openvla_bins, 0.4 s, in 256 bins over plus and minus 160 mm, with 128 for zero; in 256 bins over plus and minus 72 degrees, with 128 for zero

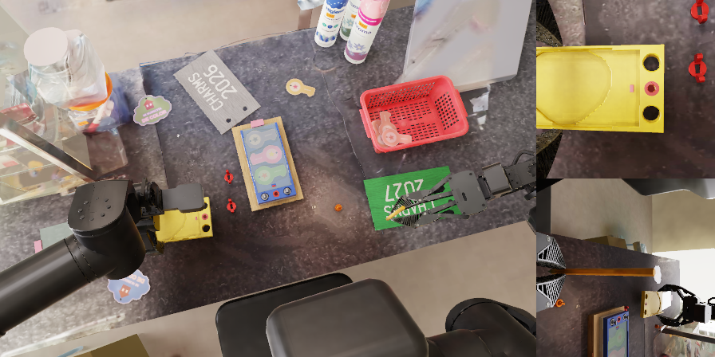R 258 76 815, -85 34 41, -25 -93 25, 6. L -242 103 904, 0 28 96, 14 95 -28, 88. Camera 931, 0 -26 -97

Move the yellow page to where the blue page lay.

128 128 128 128 128 128 0 183 128 82 128 127 125 190
